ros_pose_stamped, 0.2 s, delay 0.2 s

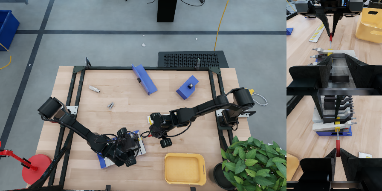R -87 -41 54, -19 54 -82, 94 34 0, 9. L -145 48 66, 26 -72 -64, -94 -34 0, 35. Camera -293 -2 1013, 42 2 -91, 1 -100 -2
right_pose: {position: {x: -0.0868, y: -0.0413, z: 0.0538}, orientation: {x: -0.550, y: -0.780, z: -0.174, w: 0.245}}
right_gripper: {position: 0.0094}
left_pose: {position: {x: -0.1450, y: 0.0484, z: 0.0665}, orientation: {x: 0.740, y: -0.522, z: 0.348, w: 0.243}}
left_gripper: {position: 0.0347}

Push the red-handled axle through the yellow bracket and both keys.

right_pose: {position: {x: -0.0884, y: -0.0374, z: 0.0548}, orientation: {x: -0.551, y: -0.778, z: -0.173, w: 0.247}}
right_gripper: {position: 0.0000}
left_pose: {position: {x: -0.1455, y: 0.0498, z: 0.0655}, orientation: {x: 0.738, y: -0.525, z: 0.347, w: 0.245}}
left_gripper: {position: 0.0233}
